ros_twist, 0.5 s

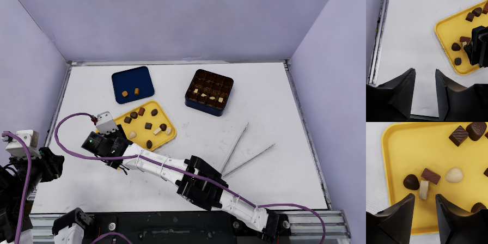R 298 223 62, 64 31 -70, 42 -91 -1, 33. L 197 358 211, 84 8 -54, 9 -100 0, 30. Camera 25 -43 803, 44 1 -90, -1 -100 -1

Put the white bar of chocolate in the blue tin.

right_twist: {linear: {x: 0.003, y: 0.006, z: -0.030}, angular: {x: 0.00, y: 0.00, z: 0.00}}
right_gripper: {position: 0.033}
left_twist: {linear: {x: 0.000, y: 0.000, z: 0.000}, angular: {x: 0.00, y: 0.00, z: 0.00}}
left_gripper: {position: 0.031}
